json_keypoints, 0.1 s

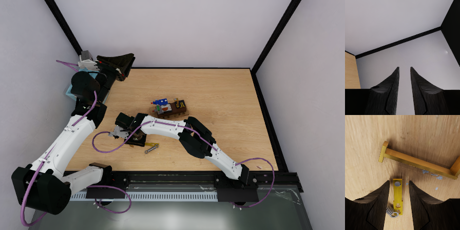R 192 165 18, 2 30 -95, 100 -7 0, 30. L 363 153 440, 88 -40 26, -31 -7 95, 16. Camera -119 -3 849, 50 0 -86, 0 -100 0
{"right": {"points": [189.3, 128.8, 132.1, 166.9, 166.6, 17.6, 217.0, 163.1, 17.7]}, "left": {"points": [257.4, 200.5, 408.8, 357.4, 151.4, 457.0, 368.6, 153.9, 422.4]}}

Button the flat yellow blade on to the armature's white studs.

{"right": {"points": [188.0, 127.2, 129.6, 165.1, 163.9, 15.0, 214.2, 160.6, 14.7]}, "left": {"points": [257.4, 200.5, 408.7, 357.3, 151.4, 457.3, 368.7, 153.9, 422.1]}}
